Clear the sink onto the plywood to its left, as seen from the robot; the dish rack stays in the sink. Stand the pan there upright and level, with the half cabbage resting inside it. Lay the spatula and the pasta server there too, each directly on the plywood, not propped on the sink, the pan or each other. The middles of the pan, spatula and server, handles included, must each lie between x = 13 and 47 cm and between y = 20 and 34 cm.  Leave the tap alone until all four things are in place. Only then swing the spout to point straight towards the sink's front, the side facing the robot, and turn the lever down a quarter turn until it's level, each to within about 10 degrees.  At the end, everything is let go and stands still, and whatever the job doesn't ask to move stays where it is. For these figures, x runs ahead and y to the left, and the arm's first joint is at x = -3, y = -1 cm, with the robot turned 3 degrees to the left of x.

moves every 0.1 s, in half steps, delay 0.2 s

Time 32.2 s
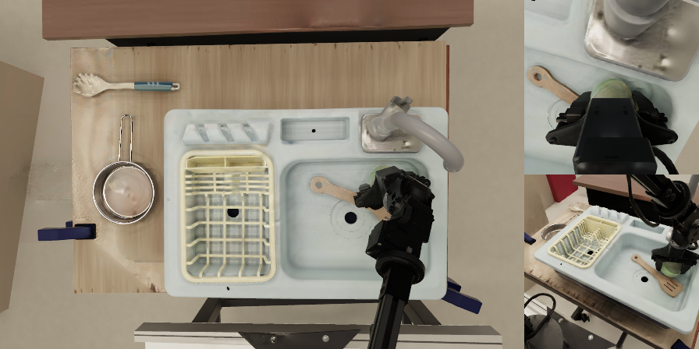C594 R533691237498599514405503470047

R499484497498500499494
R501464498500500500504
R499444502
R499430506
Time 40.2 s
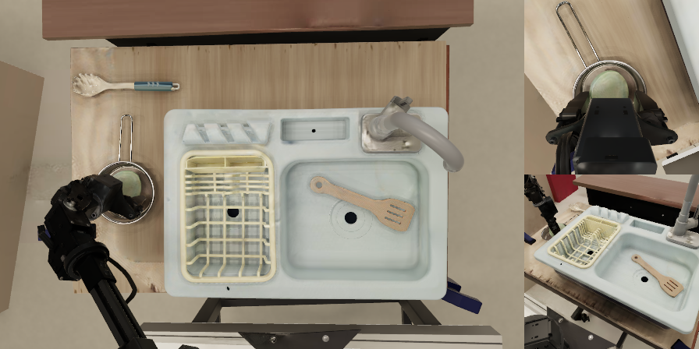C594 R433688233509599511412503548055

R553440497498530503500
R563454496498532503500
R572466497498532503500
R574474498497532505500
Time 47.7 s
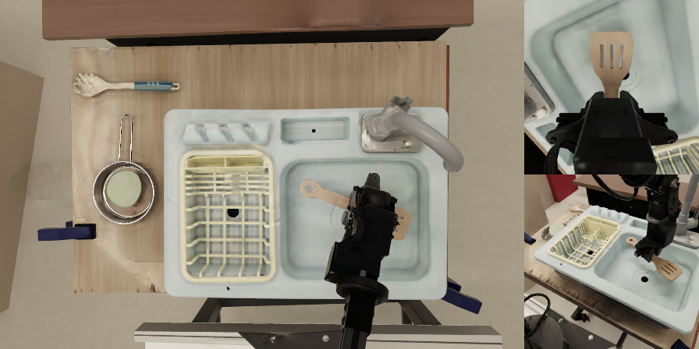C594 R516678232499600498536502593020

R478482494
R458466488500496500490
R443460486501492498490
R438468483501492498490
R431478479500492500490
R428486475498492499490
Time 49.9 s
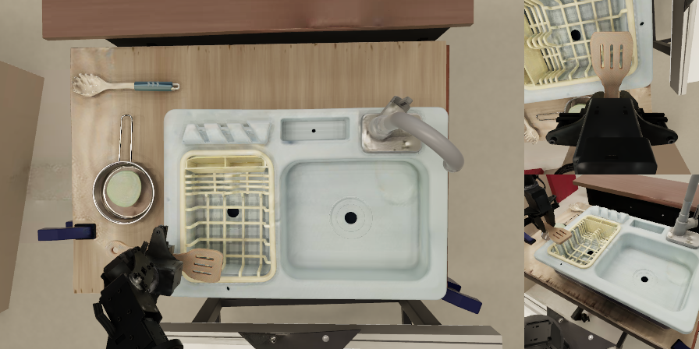C594 R449667214499600499514501599020

R428516480499492497490
R433524480499492497490
R442544484499492497490
R450556486499492497490
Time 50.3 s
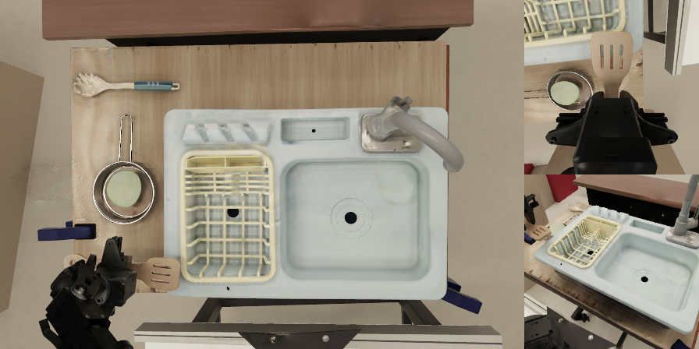C594 R435669209499600498510502600020

R467570492499494497490
R483576497501494498490
R496578495501494498490
R502572497499494497490
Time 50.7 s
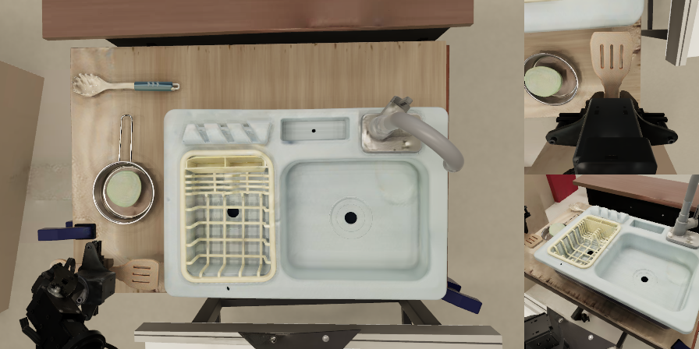C594 R427680208499600499505501600020

R505556496498494496490
R504546498
R505542496
R507538497
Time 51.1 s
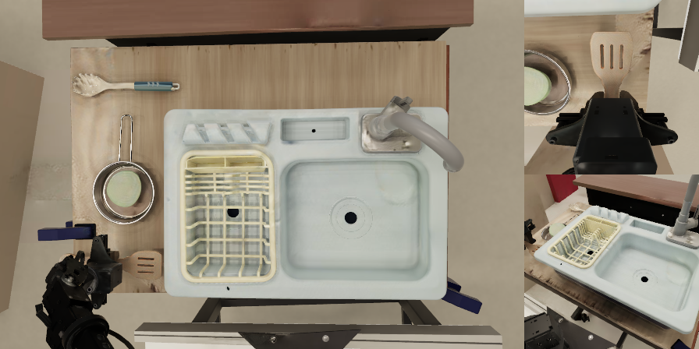C594 R426690208499600499502501600020

R508532495
R507528497
R505524499
R507526497
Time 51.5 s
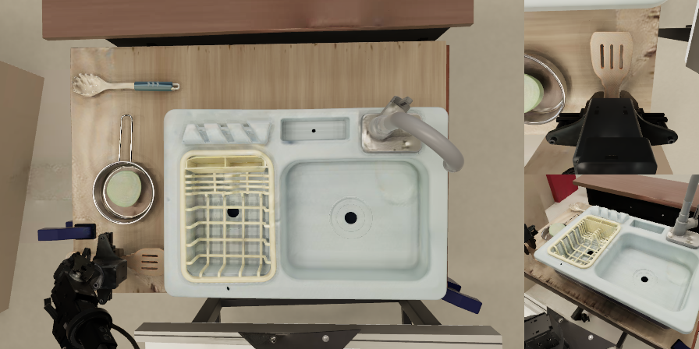C594 R426695208499600499502501600020

R507526497
R508526498
R508520498
R507514497501500498519
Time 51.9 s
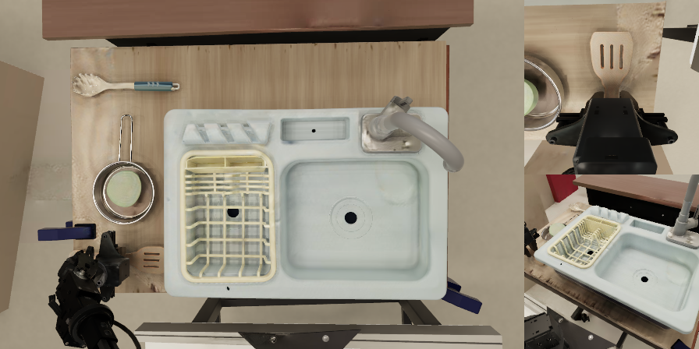C594 R426698208499600499501501600020

R505508499500500500519
R507508497498500499516
R507508497
R507508500
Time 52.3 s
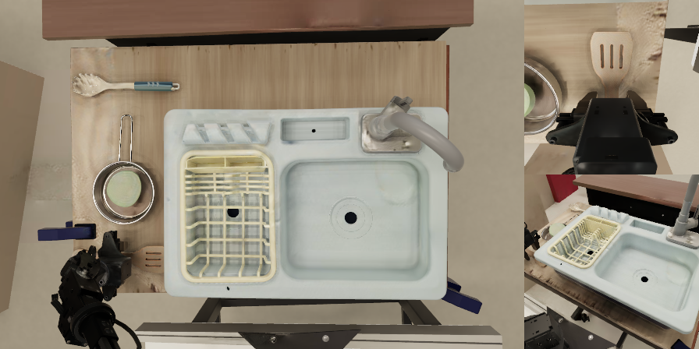C594 R426699207499600499501501600037

R504506500
R503504499
hold
hold
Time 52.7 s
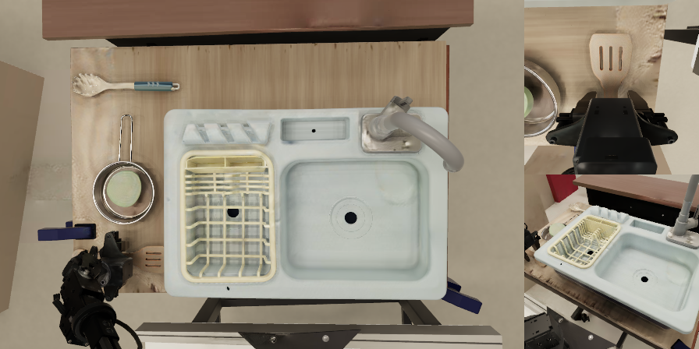C594 R427699207500600499501501600037

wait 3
R501470498
R504442498
R512406503508494502500
R518384509517490506500
R533390508519490507495
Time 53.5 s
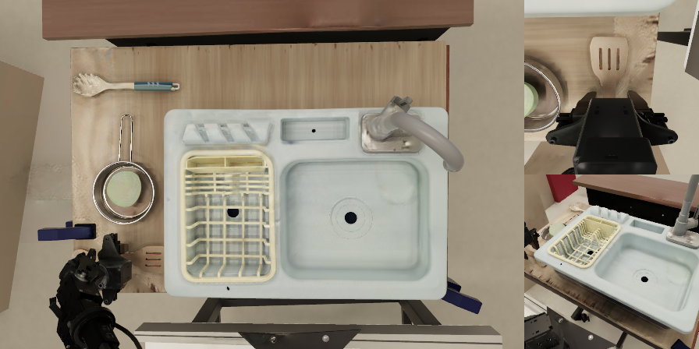C594 R428691207500600499500501600037

R542406507517490506495
R552426511514492504495
R555440510512494503500
R564454513512496503500
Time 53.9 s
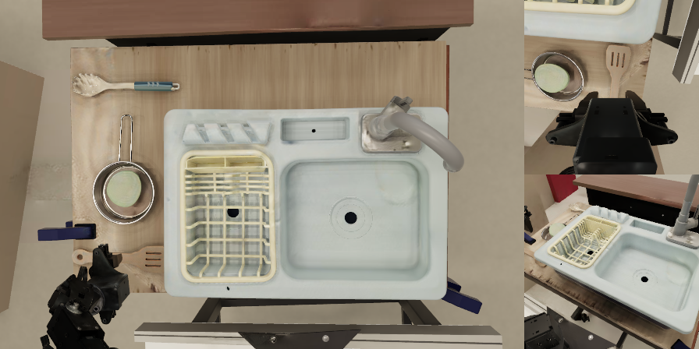C594 R434673207495599510490489599033

R568462516512496503500
R572470516512496503500
R574474517513496506500
R574478517513496506494
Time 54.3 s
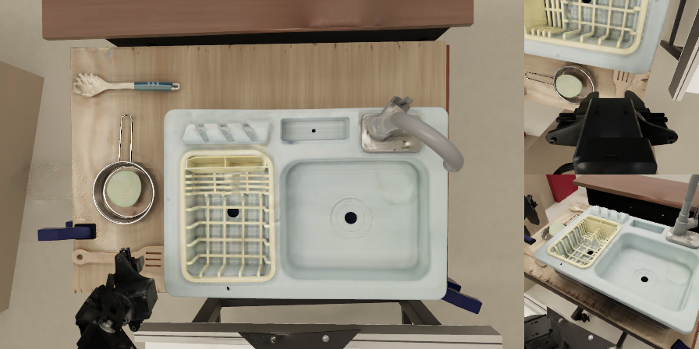C594 R447667209494598516485483597032

R574478517513498506494
R574480517514498504494
R574478517515498507500
R572480516513498506500
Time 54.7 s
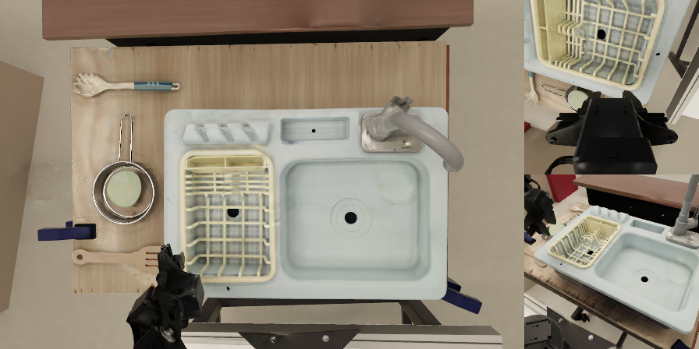C594 R462664213492597525479474594025

R573480514513500506500
R573480514513500506500
R576480513513500506500
R576480513513500506494
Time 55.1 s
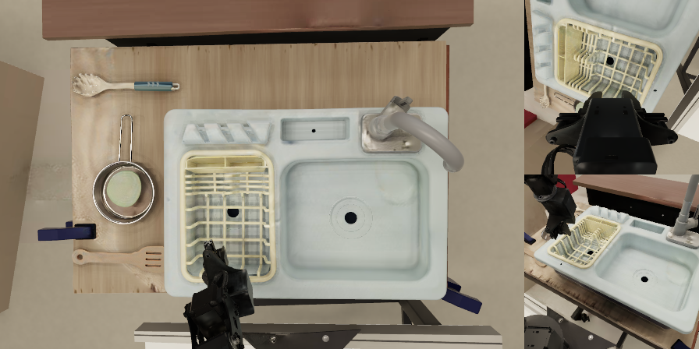C594 R476661215487594531474466590024

R576482513513502506494
R578482515513502506495
R577482512510502506500
R577482512510502506500
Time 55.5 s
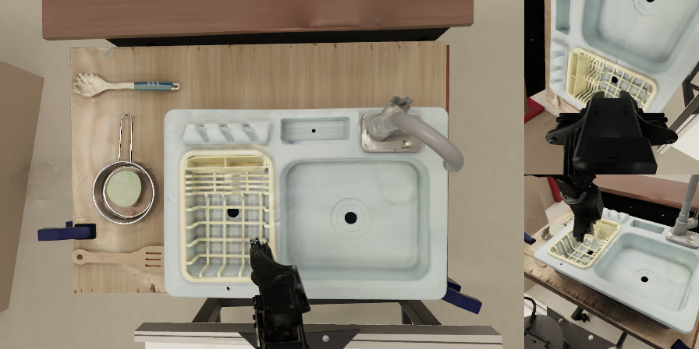C594 R490658218482591538470458586018

R576480513511500505500
R577478516511500505495
R578480515511500505495
R577480516511500505495
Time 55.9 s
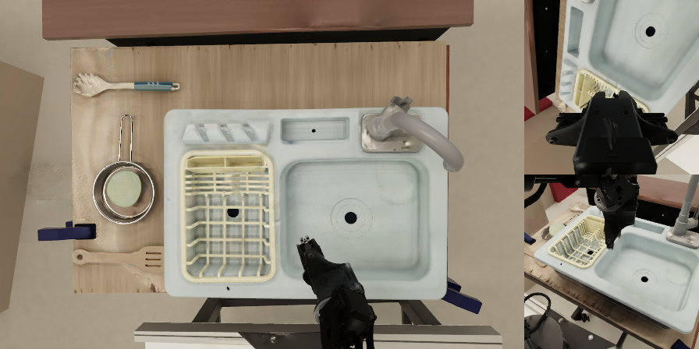C594 R504656220478587544467451581015

R577480516511500505500
R575482520510498506500
R576482521510498506500
R573482526511496505500
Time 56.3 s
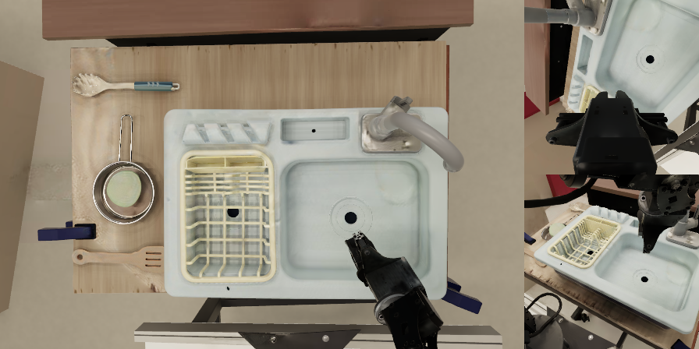C594 R518653224474583549466445576011

R572482528511496505500
R570482531513496506500
R569484533514496504500
R567486536511494505500
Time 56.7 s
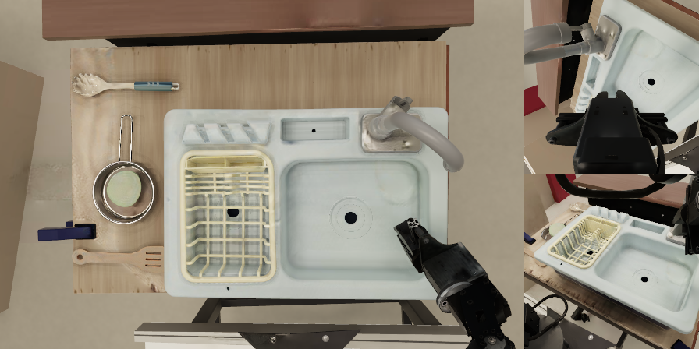C594 R531651229469578554465438570011

R562486537511494505500
R541492525508496502500
R531492521506498501495
R530488523508496502495
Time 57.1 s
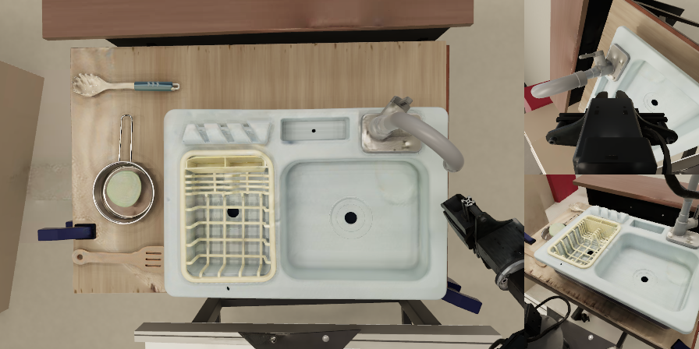C594 R542649236465574557464433565011

R532488524508496502500
R527490517506498501500
R516490512
R515492509503498502496
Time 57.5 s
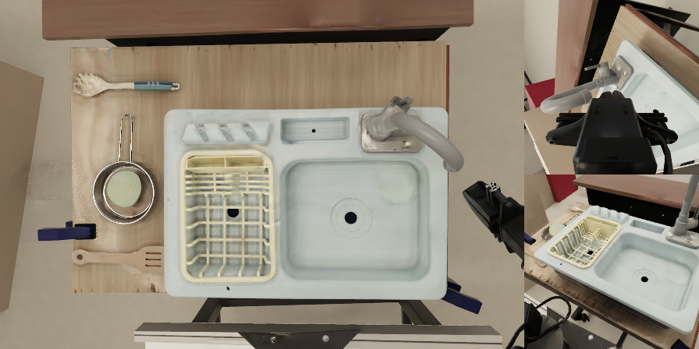C594 R547649240463572559463430562002

R514490511
R515490509504498500500
R514490508
R514490511506498501500
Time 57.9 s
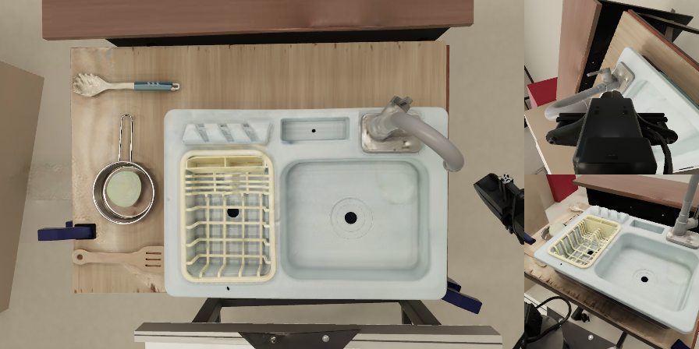C594 R549648242462571559463429560000

R513490510
R509492505
R504492500
R503490499
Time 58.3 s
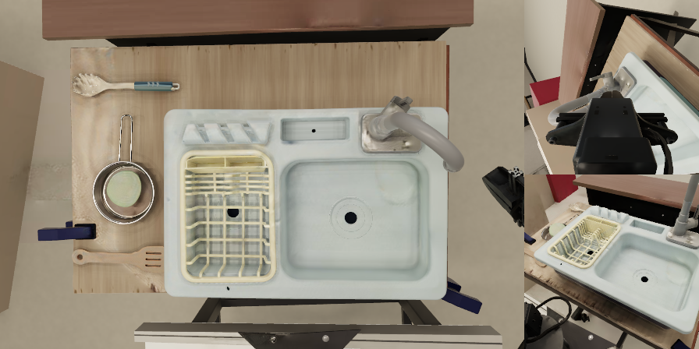C594 R551648244461570560463428559000

R502490501
R503490499
R503490499
R503496499
R500496500
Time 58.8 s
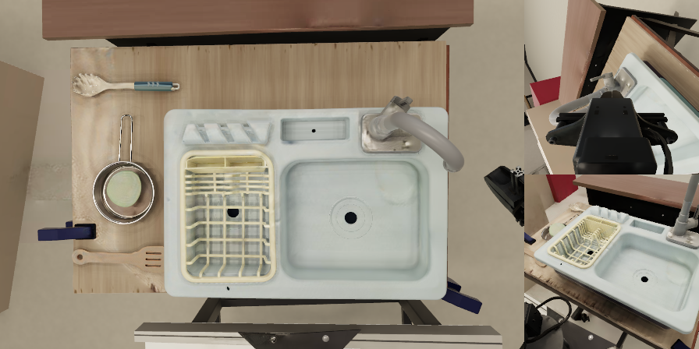C594 R551648244461569561463428559000

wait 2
R488496521
R472496539
R461496549
R452498553
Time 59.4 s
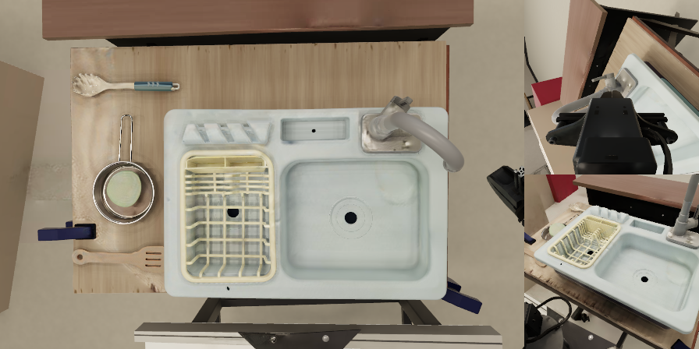C594 R551647245462569561464428559000

R452500522500502500500
R454500491500508500500
R455500470500516500500
R456500469500520500500
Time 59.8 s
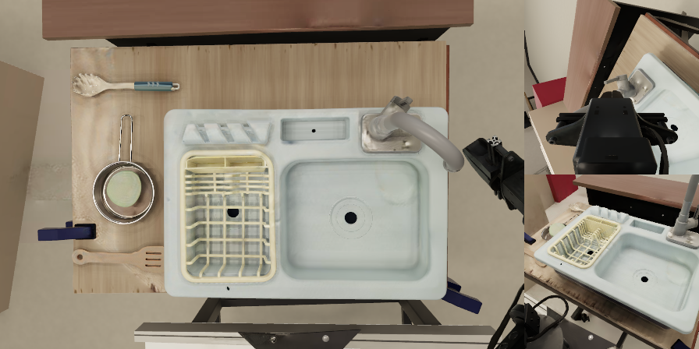C594 R543647250464569563465428559000

R465502481499512502500
R464500490499506502500
R463504492499508502500
R462504489499508502500
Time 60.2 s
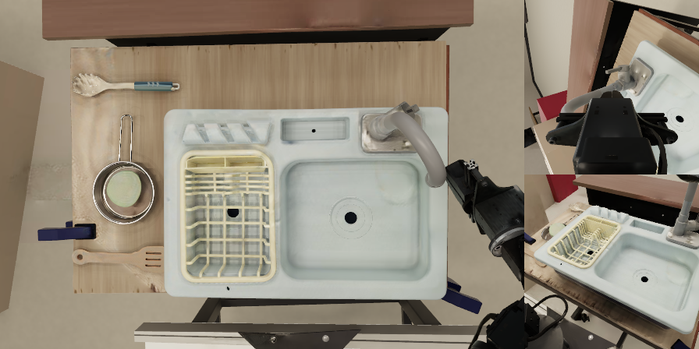C594 R539646246471569567471427563000

R467500492499506502500
R473502495
R473504498500502500500
R475502499
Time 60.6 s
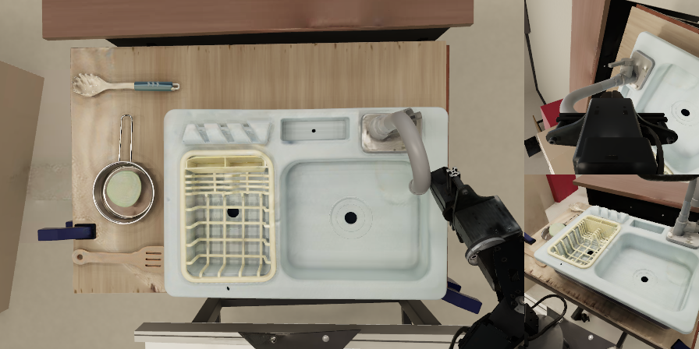C594 R534646244474569568475427564000

R473504498
R473504498499502502500
R479502499
R484504500
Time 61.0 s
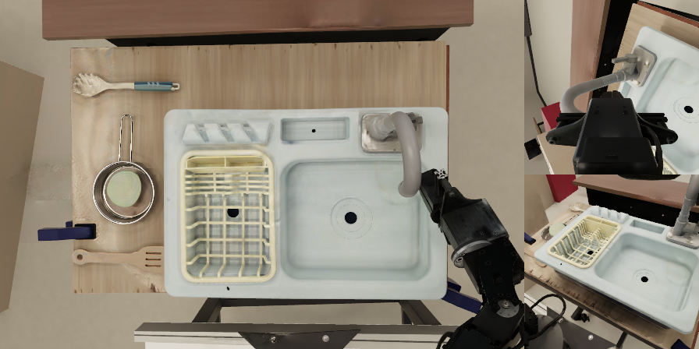C594 R531646244476569569476427564000

R488504500
R488504500
R491502499
R491504499
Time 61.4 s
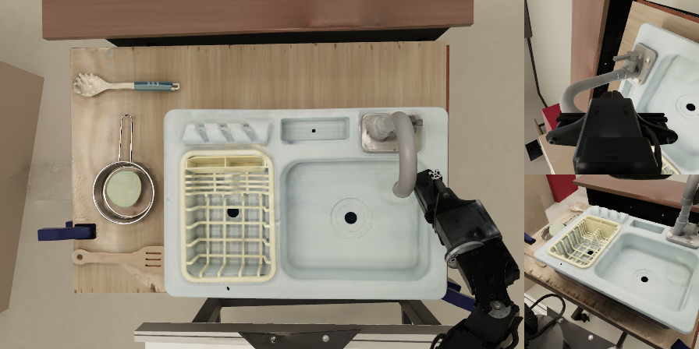C594 R530646244476569569476427564000

R493504500
R496502500
hold
hold
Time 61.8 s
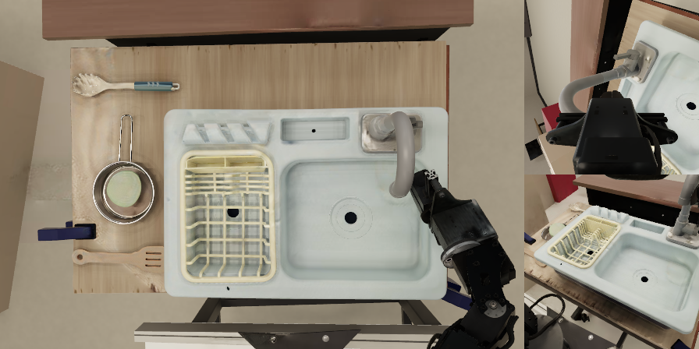C594 R529646244476569568476427564000

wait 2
R520514498497500498500
R539528498495500497500
R540534519493500496500
R530536544490500497500
R517524560491500495500
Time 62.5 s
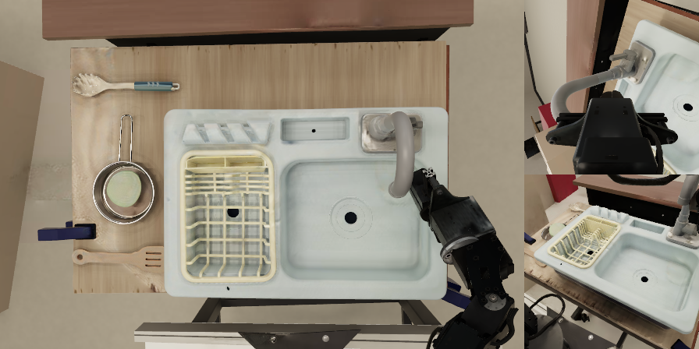C594 R531651245474571566476429566000

R509524566491502495500
R500522570491498495500
R500522570493498496500
R505530557
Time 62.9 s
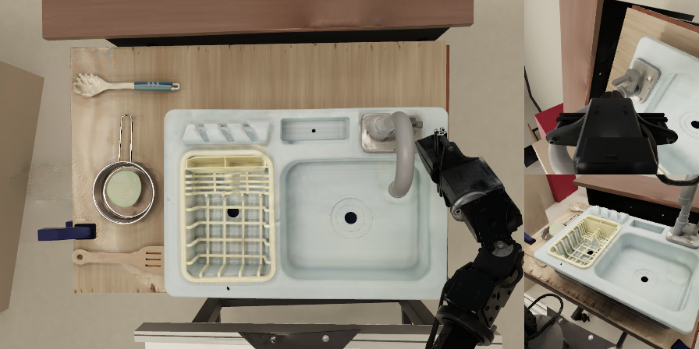C594 R533655257476574563476433570000

R508534545
R512530512
R515526483
R514514466
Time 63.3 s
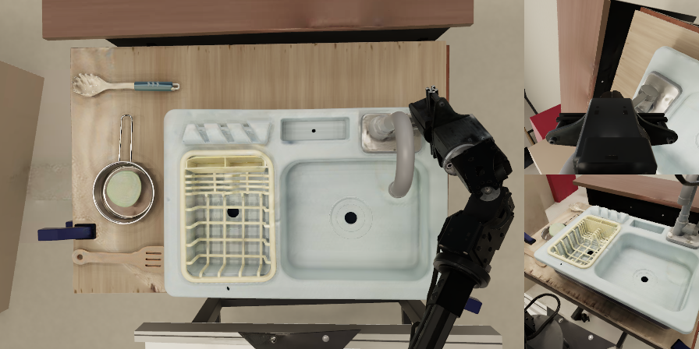C594 R533660265476575561475434571000

R511504460
R512504458
R514508457
R514514462
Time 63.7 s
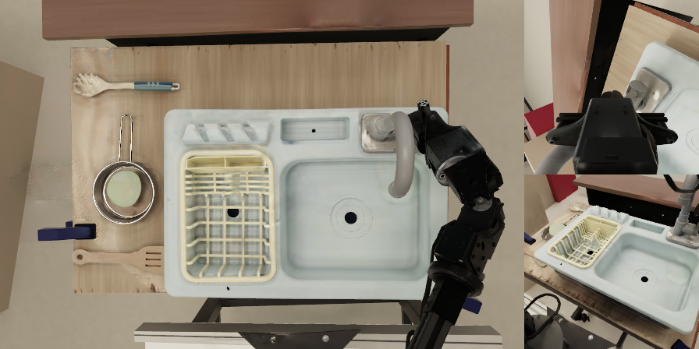C594 R532663259475576560472435571000

R514520466
R512516479
R514516485
R514518488
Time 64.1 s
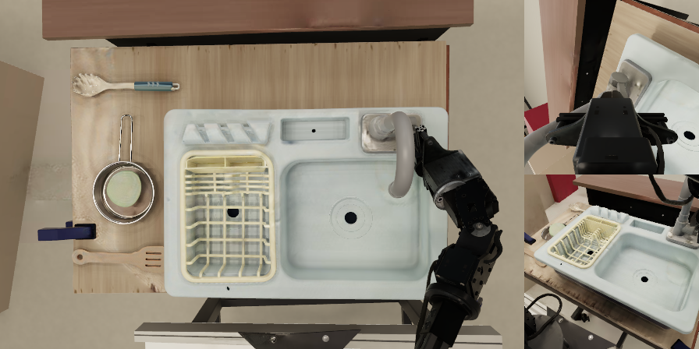C594 R532666254475576560473435571000

R514522485
R512516488
R513514489
R512514491
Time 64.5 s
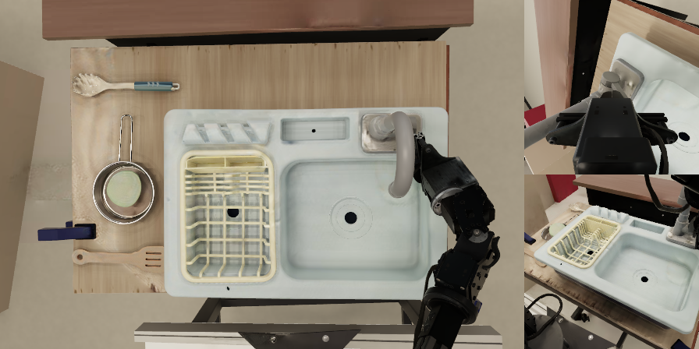C594 R532668252475575561472434570000

R514516492
R512520491
R512518491
R513512494
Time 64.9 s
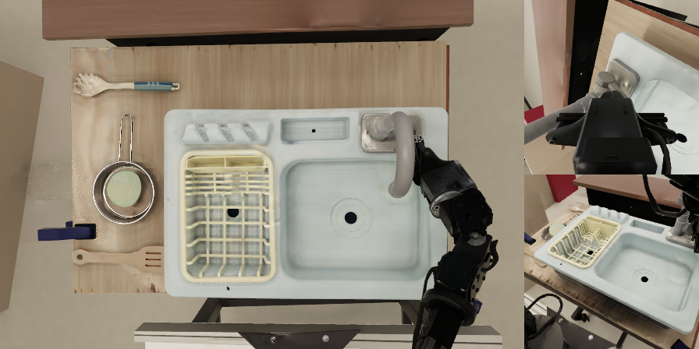C594 R532670252476575562472434570000

R512508496
R512506496
R511504497
R512506496
